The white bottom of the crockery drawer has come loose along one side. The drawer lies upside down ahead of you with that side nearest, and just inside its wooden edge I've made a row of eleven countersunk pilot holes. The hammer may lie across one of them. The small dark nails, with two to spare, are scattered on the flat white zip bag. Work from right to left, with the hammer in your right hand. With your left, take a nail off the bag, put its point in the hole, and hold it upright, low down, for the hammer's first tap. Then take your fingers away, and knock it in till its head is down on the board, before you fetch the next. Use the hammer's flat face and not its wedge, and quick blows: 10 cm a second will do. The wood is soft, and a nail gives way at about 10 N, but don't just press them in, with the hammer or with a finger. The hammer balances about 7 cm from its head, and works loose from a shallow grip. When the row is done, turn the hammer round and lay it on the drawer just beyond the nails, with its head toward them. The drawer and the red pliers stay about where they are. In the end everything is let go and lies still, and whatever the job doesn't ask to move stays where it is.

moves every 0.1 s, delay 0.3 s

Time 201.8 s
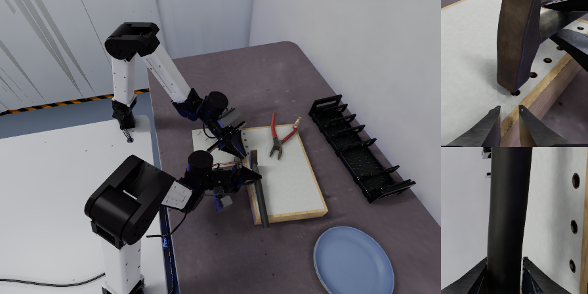C556 R527657328597519513480598506021 L516664349566537435430500428012

R494540498497498501490
R498509500
R502485502496498502490
R504475503494498503490
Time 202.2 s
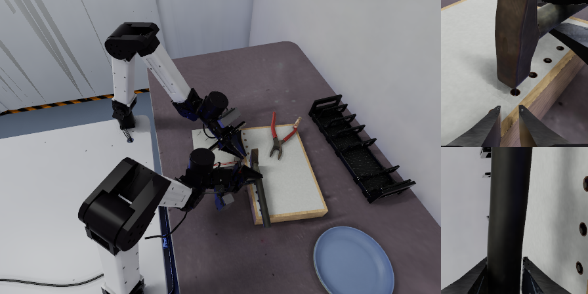C556 R528658328598517513482598509021 L516664349566537435430500428012

R502495502
R498523500
R495538498
R496523499
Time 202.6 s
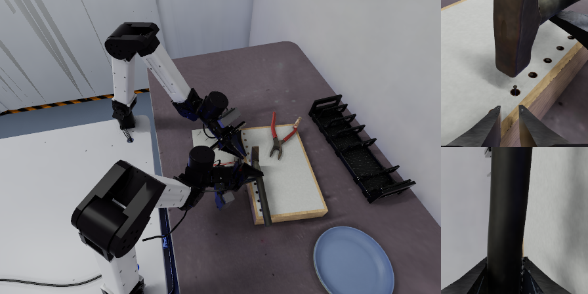C556 R528653328597519513480598507021 L516664349566537435430500428012

R498507500497498501490
R499499501494498503490
R500495501494498503490
R501492502496498502490
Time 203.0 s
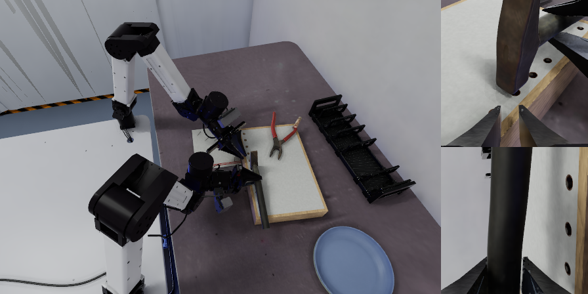C556 R528659328598516513483598510021 L516664349566537435430500428012

R502490503
R503489503
R503491502
R503491502
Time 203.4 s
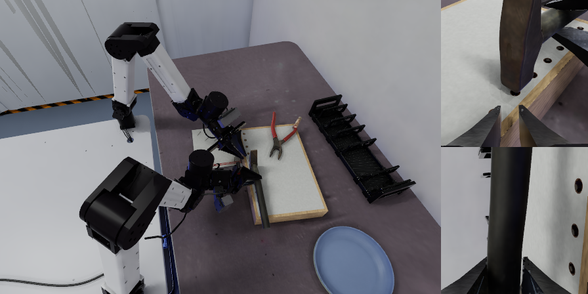C556 R527656328597519513480598506021 L516664349566537435430500428012

R502491502
R502491502
R502494502
R502497502
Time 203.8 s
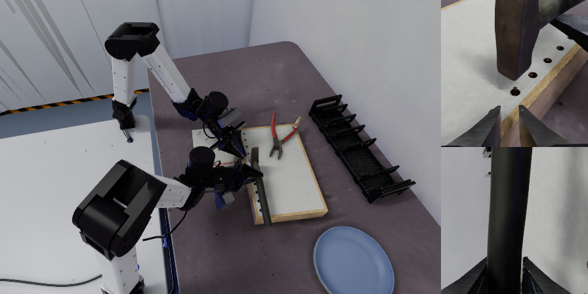C556 R528653328597519513480598505021 L516664349566537435430500428012

R502498502
R502497502
R501497502
R501497502
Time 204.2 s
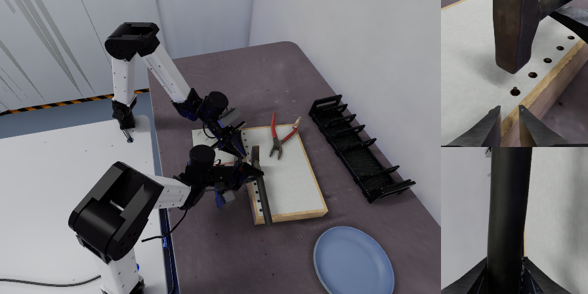C556 R528653328597520513480598505021 L516664349566537435430500428012

R501498502
hold
hold
hold
hold
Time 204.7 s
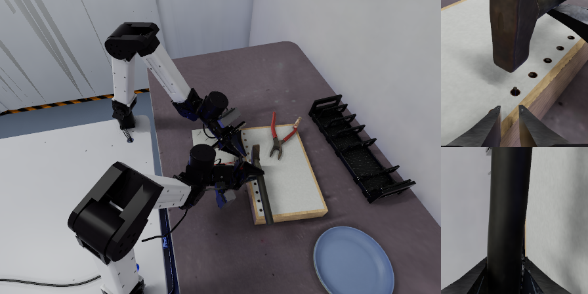C556 R529652329597520514480598505021 L516664349566537435430500428012

R498514499
R495529497
R493540496
R498503499
R503472501497499501490
R501491499497500502490
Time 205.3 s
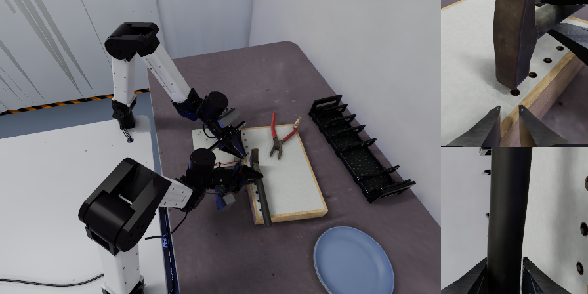C556 R528659328597518514481598508021 L516664349566537435430500428012

R497520498
R492545495497500502490
R497507498
R503472501
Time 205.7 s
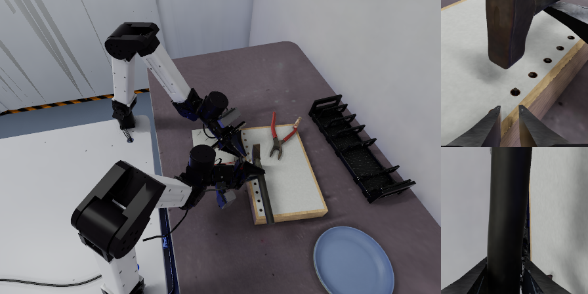C556 R529654329597518514481598507021 L516664349566537435430500428012

R500491499497499501490
R497519498
R493544496497500502490
R498506499
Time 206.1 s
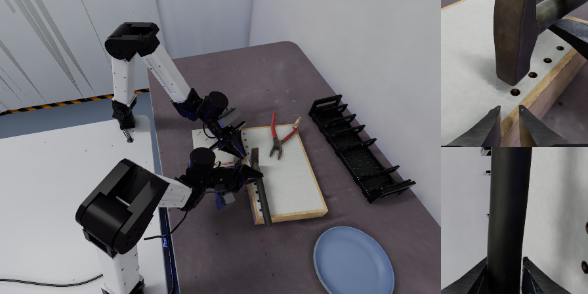C556 R528654329597518514481598506021 L516664349566537435430500428012

R502472502497499502490
R500491500497499502490
R497520498
R493542495497500502490
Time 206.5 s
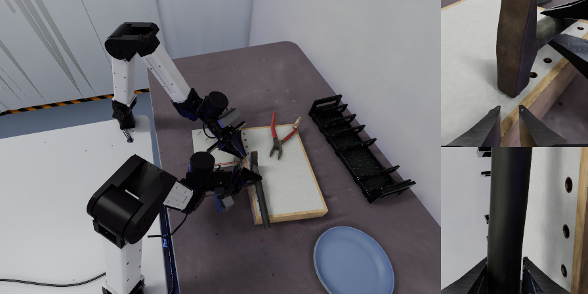C556 R528656328597520513479598505021 L516664349566537435430500428012

R494528497
R498494500
R502471501495499502490
R502475501497499502490
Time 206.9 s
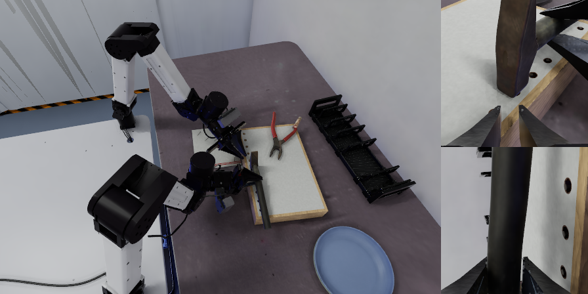C556 R528660328598518513481598508021 L516664349566537435430500428012

R502490501
R499507499497499502490
R499507499
R499504499
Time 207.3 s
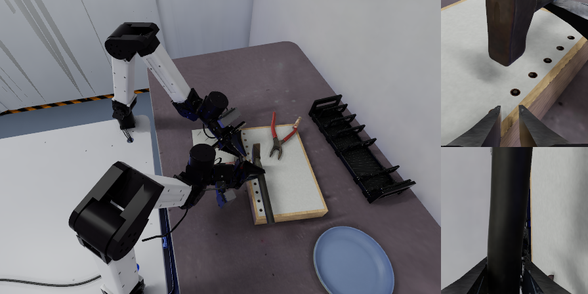C556 R529651329597519514480598506021 L516664349566537435430500428012

R499504499
R499503499
hold
hold
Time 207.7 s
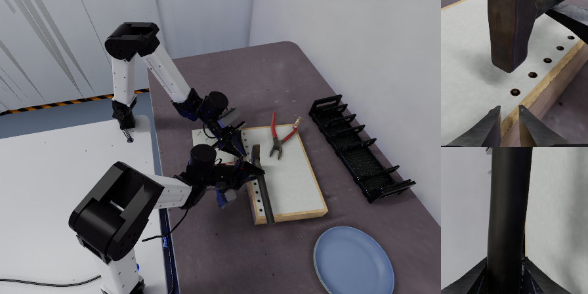C556 R529652329597520514480598505021 L516664349566537435430500428012

hold
hold
R499496504 L495499507500495506500
R499493507 L491498513500491512500
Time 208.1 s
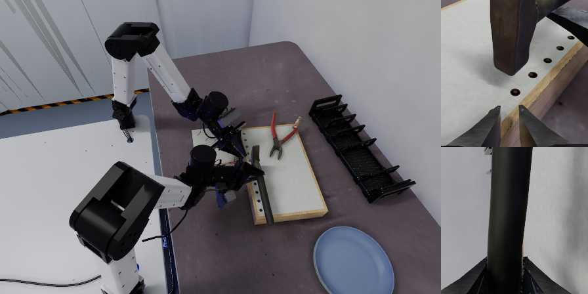C556 R529653329597520514479598504021 L516664349566537435430500428012

R498490510 L490500516500487517500
R498488510 L490505515500486520500
R499487509 L491506514500486521500
R499488508 L491504513500486520500
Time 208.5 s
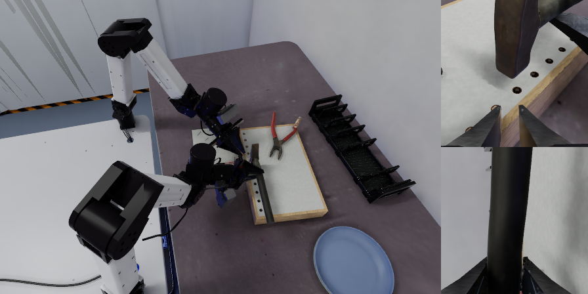C556 R528652330597520515479598503021 L515661351567542439435495424012

R499491504 L491503513500485519500
R500495501 L490504513500485519500
R501496499 L490503513500486519500
R501496499 L490503514500486519500
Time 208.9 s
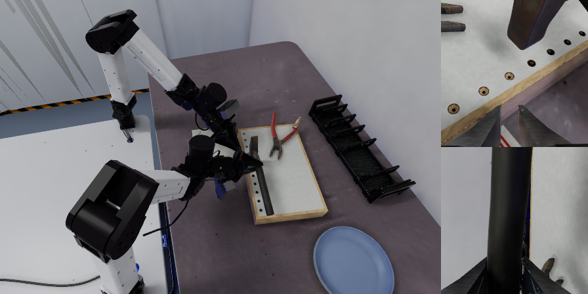C556 R527649334597520515479598503021 L511662357564560452454480414012

R501496499 L490503514500486519500
R501496499 L490503515500485519500
R500497499 L489504516501485519500
R500498500 L489504516501485519500
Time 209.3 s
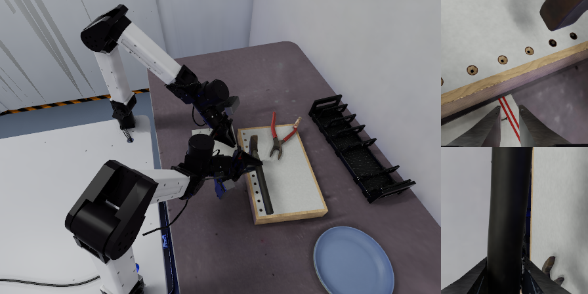C556 R527649334597521515479598503021 L508663360556572460471472408012

L489505515501485519500
L489505515501485519500
L489505515501485519500
L489505515501485519500
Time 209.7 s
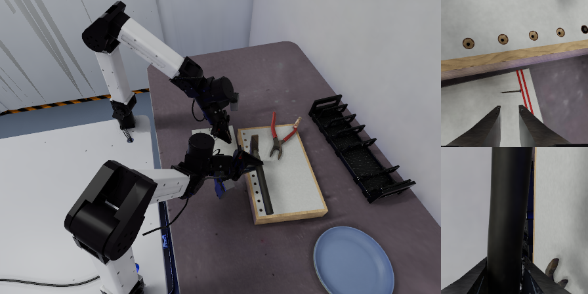C556 R528648334597520514479598504021 L505663365542585469497467406012

L488505515501486519500
L488505514501486519500
L488506513501486519500
L489506512502486519500
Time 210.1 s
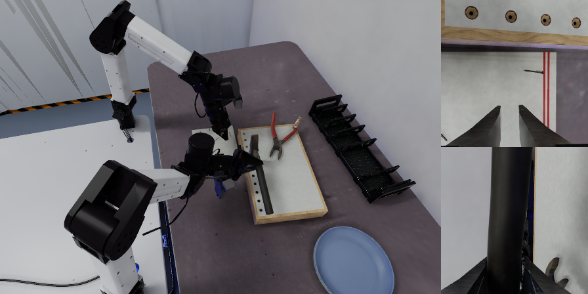C556 R528648334597520514479598504021 L502665369528592474518469407012

L489506512501486519500
L489506511501486519500
L489506510501486519500
L489506508501486519500
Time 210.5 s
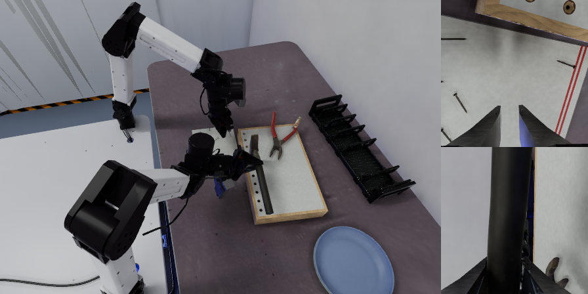C556 R528648334597520514479598504021 L500667373510597478540476411012

L489507508501486519500
L489507508501486520500
L490507506501489515500
L491507505501493510500
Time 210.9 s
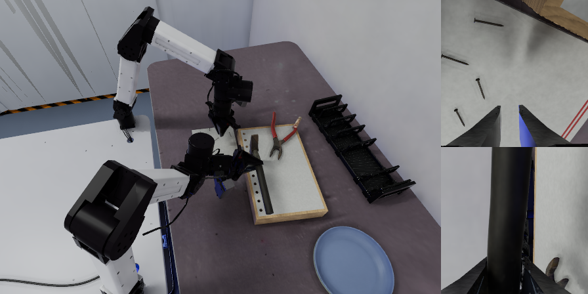C556 R528648334597520514479598504021 L498670376492597479558487420012

L494506503501496507500
L495506504501496507500
L495506504501496507500
L495506504501496507500
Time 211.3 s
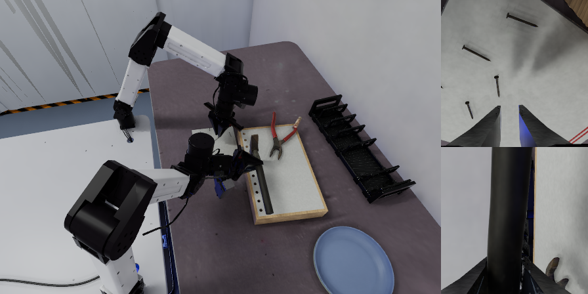C556 R528648334597520514479598504021 L496673378479595477569497427012

L495503503502497505500
L495500502502498503500
L496499502
L496499502
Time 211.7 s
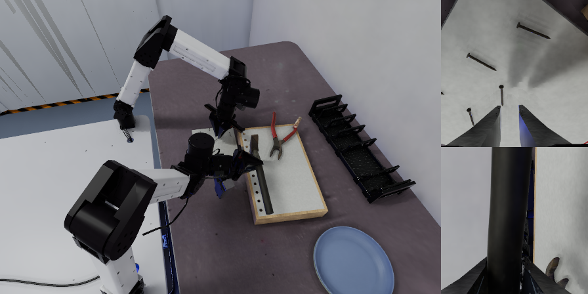C556 R528648334597520514479598504021 L495675378475594476571500430012

L496499502
L496499502
L496499502
L498500501
L499500501
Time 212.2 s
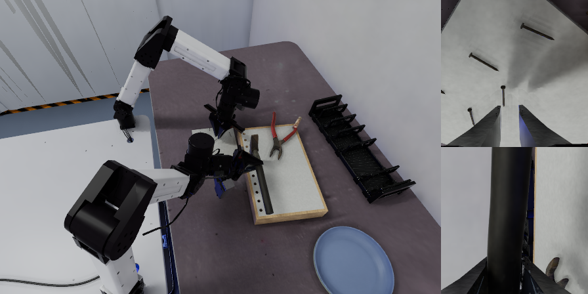C556 R528648334597520514479598504021 L495675378474594476572502431012

hold
hold
hold
L500506500500501500500
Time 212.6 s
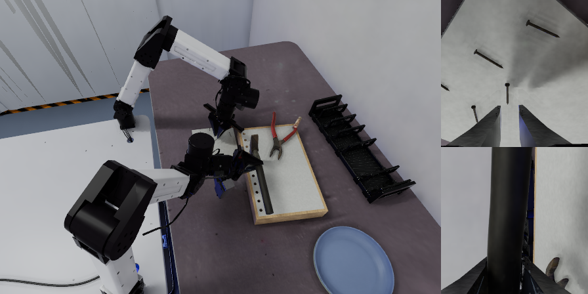C556 R528648334597520514479598504021 L495675379474594476572503431012

L499512500500502500500
L498515500
L498515500
L500509500
L500505500
L500505500499501500488
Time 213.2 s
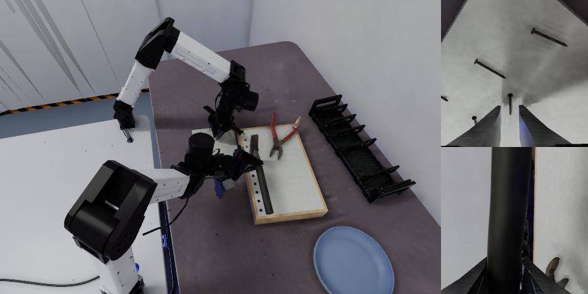C556 R528648334597520514479598504021 L494679379473594477572503430012

L500505500500501500488
L499505501
L499505501
L500504501
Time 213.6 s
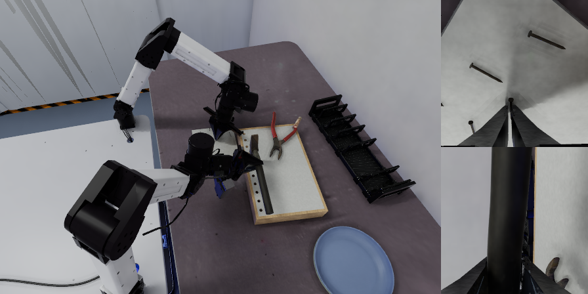C556 R528648334597520514479598504021 L494679378474593476572502430001

L500504501
L502491499500504496500
L504478498501507492500
L506476496500510486500
L506480495499512483500
L506487494499513482500
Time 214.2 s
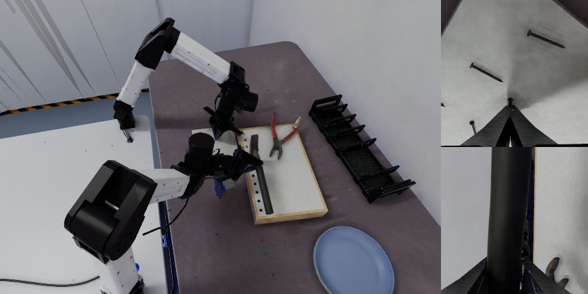C556 R528648334597520514479598504021 L495677378476595478569500427000

L508489494500514482500
L510488493500514482500
L511488493499513481500
L511489492499513481500
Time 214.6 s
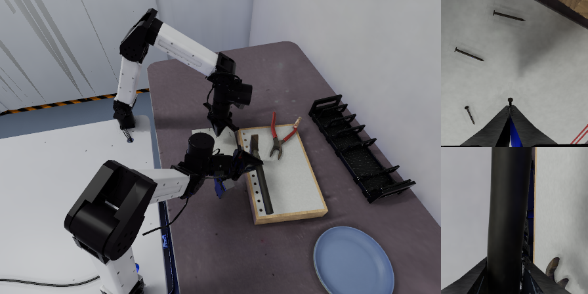C556 R528648334597520514479598504021 L495672377491598480557489419000

L512489491499514481500
L512489490499514480500
L513489490499514480500
L514488490499514480500
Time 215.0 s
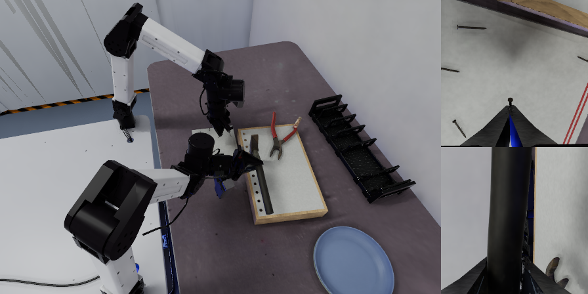C556 R528648334597520514479598504021 L498668374512597480537477410000

L514488489499514480500
L514488488499514480500
L514489487499514480500
L515489487499514479500
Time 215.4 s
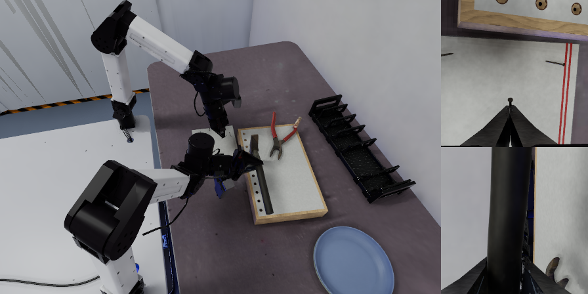C556 R528648334597520514479598504021 L501666371529593476515471406000

L515488486498514479500
L515487485498515479500
L514487485498515480500
L514488485498515479500
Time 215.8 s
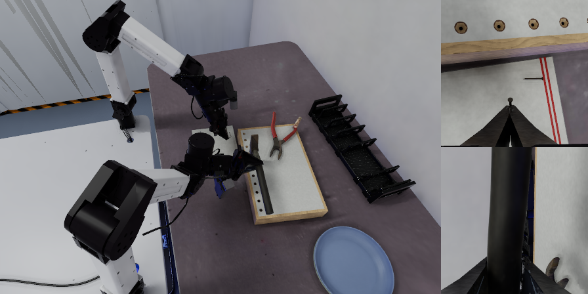C556 R528648334597520514479598504021 L504665368543586472496471404000

L513488485498515479500
L513487484498516479500
L514487484498516479500
L513489486498515479500
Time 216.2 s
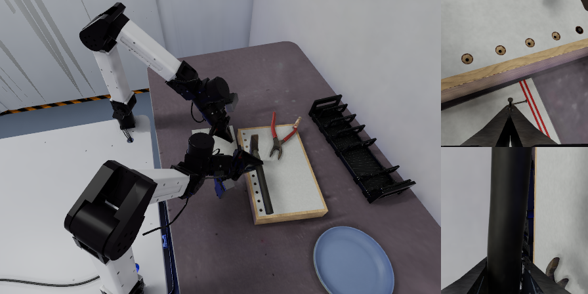C556 R528648334597520514479598504021 L507664365556575464474474407000

L512489487498515479500
L512489487498515478500
L511489487498515478500
L511490486498515479500
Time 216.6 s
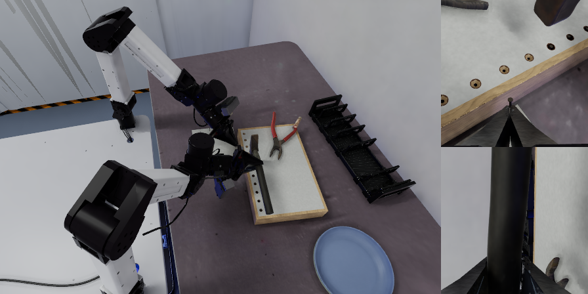C556 R528648334597520514479598504021 L511663360563561453454481413000

L512490485499516478500
L511491485499511485500
L509492487499506491500
L509492489498504494500
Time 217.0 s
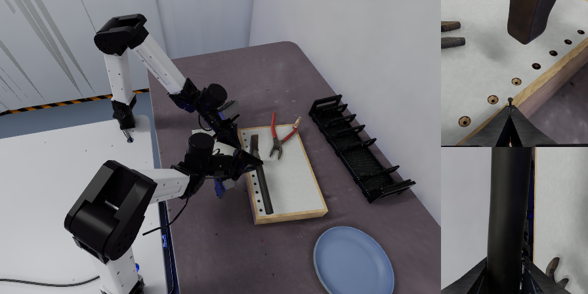C556 R528648334597520514479598504021 L515664356567544440435495424000

L508493490498503496500
L507493491499503496500
L507492491499502496500
L507494492499502497500
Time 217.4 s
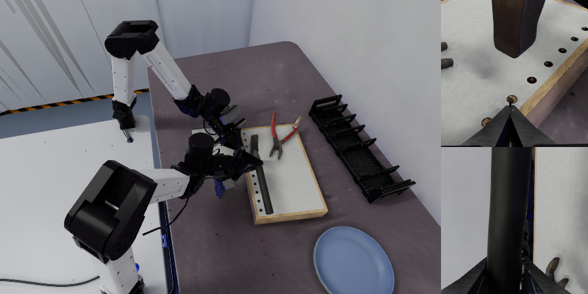C556 R528648334597520514479598504021 L518665353567541437432498427000

L507493492498502497500
L505493495498502497500
L503492496498501497500
L502491497498501498500
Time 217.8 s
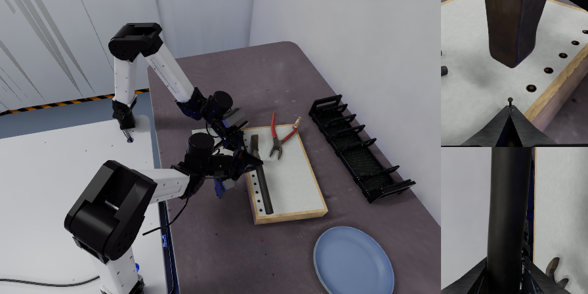C556 R528648334597520514479598504021 L519665351566540437431499427000

L502492497
L502492497
L502492497499501498500
L501493498
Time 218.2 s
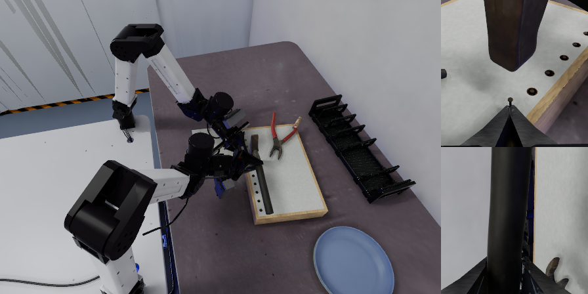C556 R528648334597520514479598504021 L520666350566540437431499427000

L500495498
L500497499
L500499499
hold
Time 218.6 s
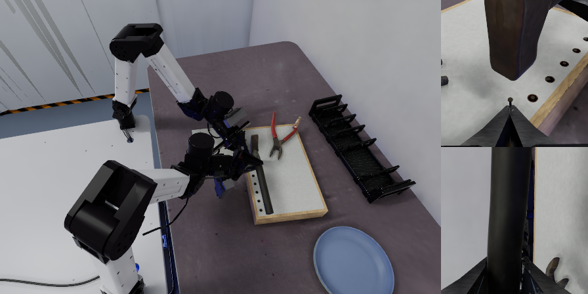C556 R528648334597520514479598504021 L521664350567539436431500428000

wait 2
L499502500
R500501500 L499504500
L499507500
R500502500 L498511501
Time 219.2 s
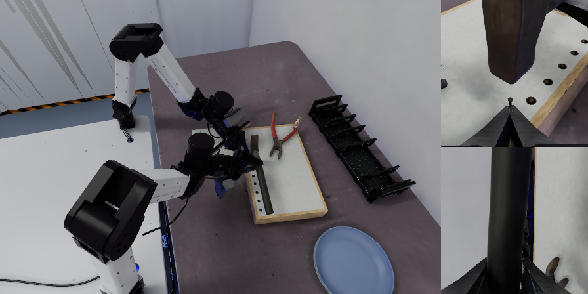C556 R528648334597520514479598504021 L521664350567538436431500428000

R500503500 L497510501
R500503500 L497509501
R500502500 L498507501
R499502500 L499507500
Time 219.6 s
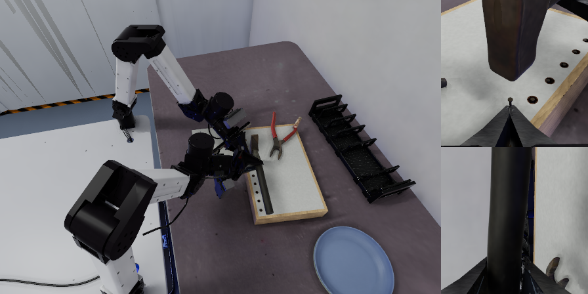C556 R528648334597520514479598504021 L521665349567537436431500428000

L499506501
L499505501
L498504501
L498504501
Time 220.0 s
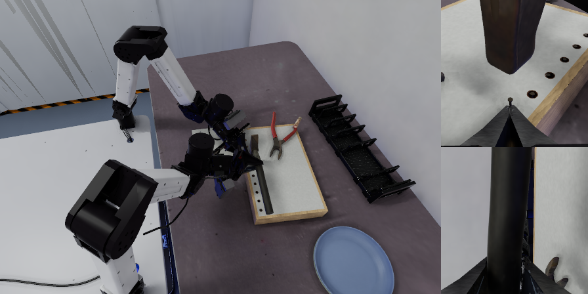C556 R528648334597520514479598504021 L521666349567537435431500428000

L498505501
L498505501
L498504501
L499503501
L499503501
L499503501
L499503501
L499503501
L499503501
L499503501
L499502501
L499502501
L499502500
L499502500
R500515500
R500530500 L500502500
R500538500
R501524500
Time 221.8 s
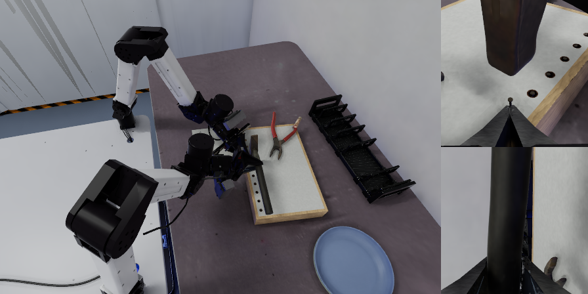C556 R527650334597519514480598505021 L521666349567537435430500428000

R500521499497499501490
R499504499493499503490
R498488498492498504490
R497475500493498503490
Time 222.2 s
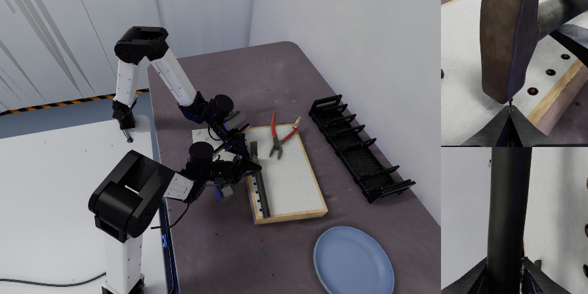C556 R528656335598515513483598512021 L521667349567537436431500428000

R496479505497497502490 L500499499500501500514
R495488508 L500498499500501500512
R496498505 L497494505500500500508
R499499503 L496490512
